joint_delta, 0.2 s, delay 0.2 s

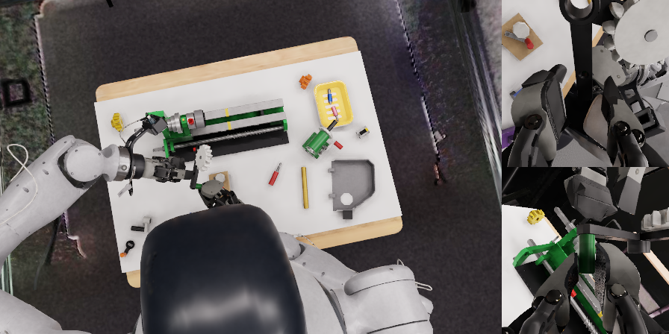R joints -98 -67 41 -95 -129 30 -12, 297 36 193, 79 61 12, 36 -61 71, 14. L joints 10 -39 11 -94 -35 -17 -47, 337 70 233, -19 -79 -58, -41 -48 78, 28. Camera 155 -49 1361, 14 -3 -99, -20 -98 0

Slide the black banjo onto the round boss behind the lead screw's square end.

R526512489413457354623486 L523540507551459490491501
